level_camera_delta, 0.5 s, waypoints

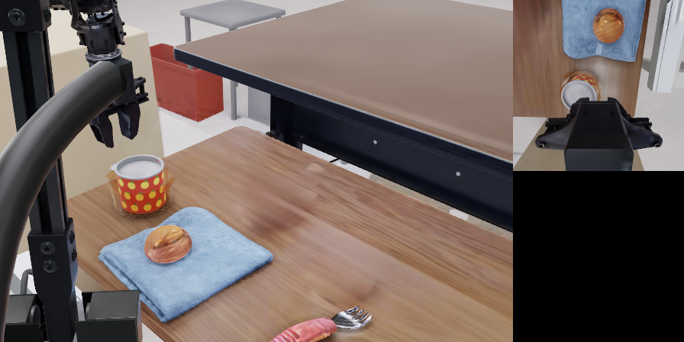R -171 287 597, 1 100 3, -68 3 -73, 24. Camera 418, 0 50 87, 100 0 0

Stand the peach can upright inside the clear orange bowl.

R497498497499498499501
